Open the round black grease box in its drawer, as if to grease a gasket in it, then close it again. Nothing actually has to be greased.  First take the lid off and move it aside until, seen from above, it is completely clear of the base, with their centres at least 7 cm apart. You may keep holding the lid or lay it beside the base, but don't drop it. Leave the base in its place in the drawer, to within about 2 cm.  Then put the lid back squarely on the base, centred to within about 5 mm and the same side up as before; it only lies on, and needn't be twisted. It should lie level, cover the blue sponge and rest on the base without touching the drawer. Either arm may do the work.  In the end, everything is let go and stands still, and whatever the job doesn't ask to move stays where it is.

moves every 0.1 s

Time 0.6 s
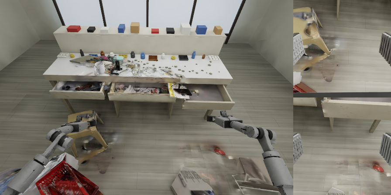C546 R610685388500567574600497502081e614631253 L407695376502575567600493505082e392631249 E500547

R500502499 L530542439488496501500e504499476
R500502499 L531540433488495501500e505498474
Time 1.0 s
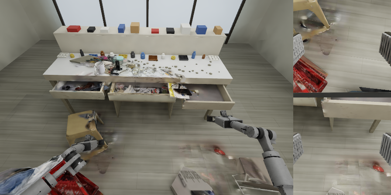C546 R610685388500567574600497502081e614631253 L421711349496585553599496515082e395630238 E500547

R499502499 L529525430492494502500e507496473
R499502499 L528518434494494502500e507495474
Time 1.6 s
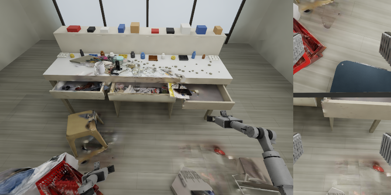C546 R610685388500567574600497502081e614631253 L438719313488589544596500528082e399628225 E500547

R500502499 L511500473500496500500e504496488
R500502499 L506500484e503498493
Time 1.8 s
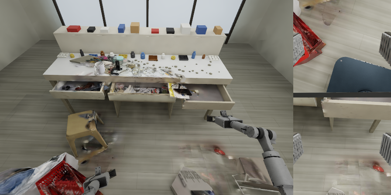C546 R610685388500567574600497502081e614631253 L440718309487589544596499530082e400627223 E500547

R499502499 L501501493e501499497
R499502499 L498501498
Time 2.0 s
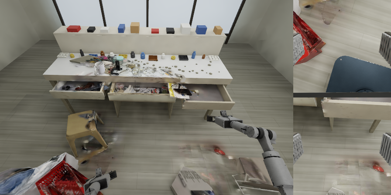C546 R610685388500567574600497502081e614631253 L441719308487589544596499530082e400627223 E500547

L497500500
L497500500
L497501500
L497501499
L497500499
L497500499
L497501500
L497501500
L497500500
L497500499
L497501499
L497501499
L497500500
L497500500
L497501500
L497501500
L497500499
L497500499
L497501499
L497501500
L497500500
L497500500
L497501499
L497501499
L497500500 B505501500
L497500500 B510502500
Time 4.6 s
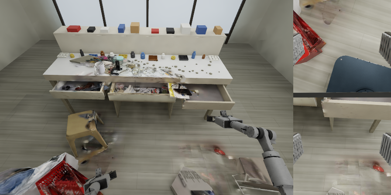C546 R610685388500567574600497502081e614631253 L441719308487589544595500530082e400627223 E500547

L497501500 B514503499
L497501499 B517503499
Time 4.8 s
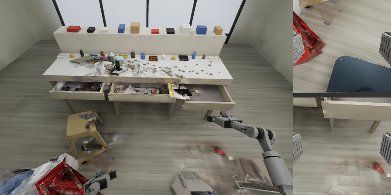C546 R610685388500567574600497502081e614631253 L441719308487589544595500530082e400627223 E500547

L497500499 B518504499
L497500499 B518504499
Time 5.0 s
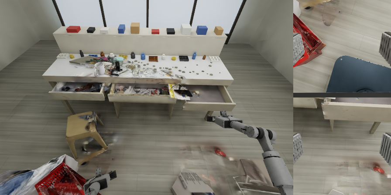C546 R610685388500567574600497502081e614631253 L441719307487589544595500530082e400627223 E500547

L497501500 B518504498
L497501500 B518504498
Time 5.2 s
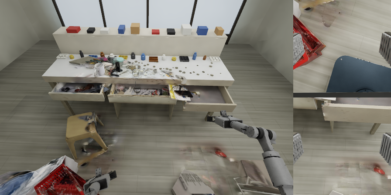C546 R610685388500567574600497502081e614631253 L441719307487589544595500530082e400627223 E500547

L497500500 B518504499
L497500499 B518504499
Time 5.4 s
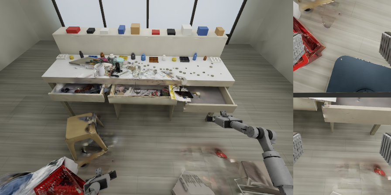C546 R610685388500567574600497502081e614631253 L441719307487589544595500530082e400627223 E500547

L497501499 B518504499
L497501500 B518503498
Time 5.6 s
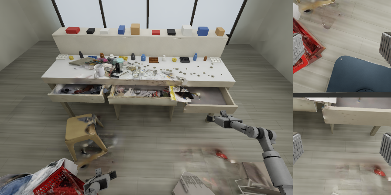C546 R610685388500567574600497502081e614631253 L441719307487589544595500530082e400627223 E500547

L497501500 B518503498
L497500500 B518503498
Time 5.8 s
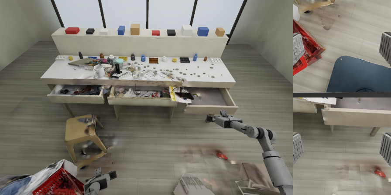C546 R610685388500567574600497502081e614631253 L441719307487589544595500530082e400627223 E500547

L497500499 B518504498
L497500499 B518504498
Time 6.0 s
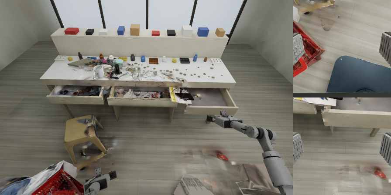C546 R610685388500567574600497502081e614631253 L441719307487589544595500530082e400627223 E500547

L497501499 B518504498
L497501500 B518504498
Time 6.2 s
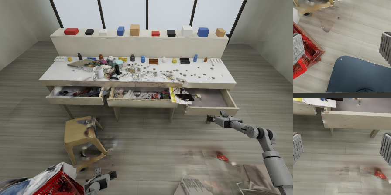C546 R610685388500567574600497502081e614631253 L441719307487589544595500530082e400627223 E500547

L497501500 B518504498
L497500500 B518504499
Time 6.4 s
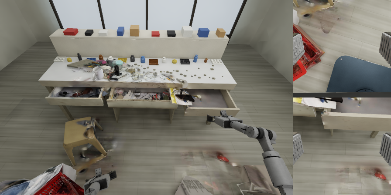C546 R610685388500567574600497502081e614631253 L441719307487589544595500530082e400627223 E500547

L497500499 B518504499
L497501499 B518504498
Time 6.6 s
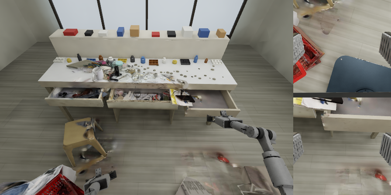C546 R610685388500567574600497502081e614631253 L441719307487589544595500530082e400627223 E500547

L497501500 B518504498
L497500500 B518504498
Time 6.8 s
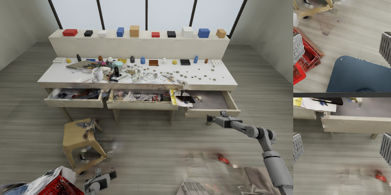C546 R610685388500567574600497502081e614631253 L441719307487589544595500530082e400627223 E500547

L497500500 B518504498
L497501499 B518504498
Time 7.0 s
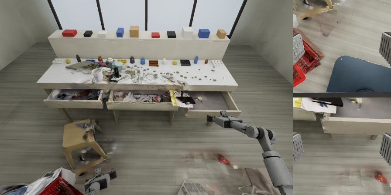C546 R610685388500567574600497502081e614631253 L441719307487589544595500530082e400627223 E500547

L497501499 B518504498
L497500500 B518504498
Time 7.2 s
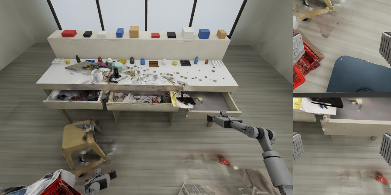C546 R610685388500567574600497502081e614631253 L441719307487589544595500530082e400627223 E500547

L497500500 B518504498
L498500499 B518504499
